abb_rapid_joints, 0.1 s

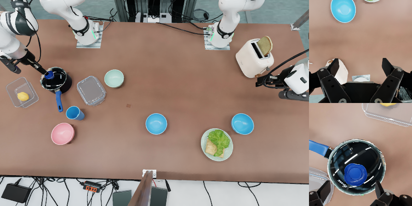R joints 28 -24 -50 -150 -23 133 35, 390 -665 192, 1 1 -100, -62 -78 -2, 83. L joints 6 9 -4 -88 -3 88 5, 565 525 399, -17 -6 -98, -5 -100 7, 89. Camera 868 35 1036, -32 -1 -95, -2 100 0
T_ROB_R: MoveAbsJ [28.0,-24.1,-49.6,-150.0,-22.6,132.7,35.1], vmax, fine, tool0;
T_ROB_R: g_MoveTo 82.8;
T_ROB_L: MoveAbsJ [5.6,9.4,-3.5,-88.5,-3.2,88.0,5.2], vmax, fine, tool0;
T_ROB_L: g_MoveTo 88.6;

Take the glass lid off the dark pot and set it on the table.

T_ROB_R: MoveAbsJ [28.0,-23.8,-49.2,-150.1,-22.6,132.8,35.3], vmax, fine, tool0;
T_ROB_R: g_MoveTo 82.1;
